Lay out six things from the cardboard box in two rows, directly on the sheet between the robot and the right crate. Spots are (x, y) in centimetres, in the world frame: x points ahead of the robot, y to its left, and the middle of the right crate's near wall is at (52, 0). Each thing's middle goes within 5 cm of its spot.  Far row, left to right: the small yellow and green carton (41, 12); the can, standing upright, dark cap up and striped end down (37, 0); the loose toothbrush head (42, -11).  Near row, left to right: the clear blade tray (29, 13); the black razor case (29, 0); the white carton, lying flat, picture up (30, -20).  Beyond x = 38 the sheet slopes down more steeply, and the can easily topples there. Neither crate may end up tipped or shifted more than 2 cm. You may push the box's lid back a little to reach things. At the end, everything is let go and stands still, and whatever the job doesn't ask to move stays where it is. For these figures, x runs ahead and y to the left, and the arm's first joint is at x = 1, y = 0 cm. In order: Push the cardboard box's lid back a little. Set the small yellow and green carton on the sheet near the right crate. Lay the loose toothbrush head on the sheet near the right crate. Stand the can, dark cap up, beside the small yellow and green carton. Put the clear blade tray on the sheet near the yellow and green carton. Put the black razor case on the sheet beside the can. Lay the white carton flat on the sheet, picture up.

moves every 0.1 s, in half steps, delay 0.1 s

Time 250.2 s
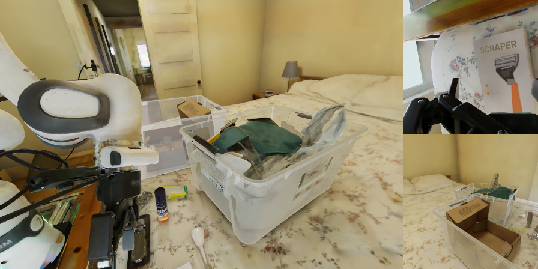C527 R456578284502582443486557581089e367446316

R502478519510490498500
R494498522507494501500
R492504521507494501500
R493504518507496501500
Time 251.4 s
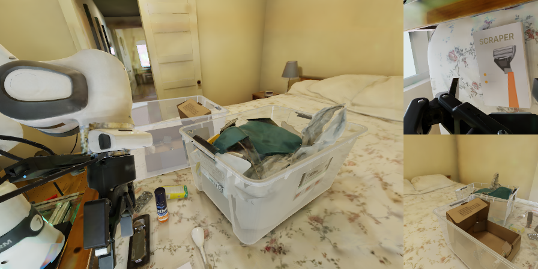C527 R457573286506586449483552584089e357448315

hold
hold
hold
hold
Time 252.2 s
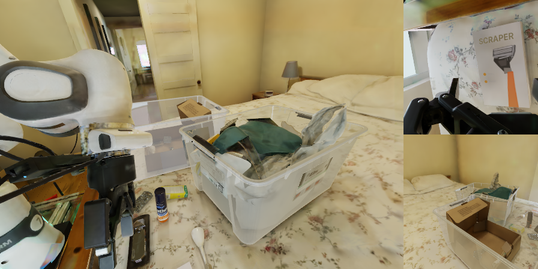C527 R457573286507586449483552584089e357448315

hold
hold
hold
hold
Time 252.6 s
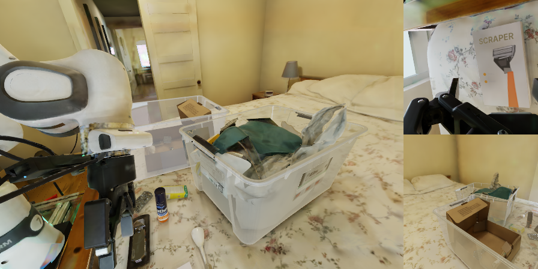C527 R457573286506586449483552584089e357448315

done
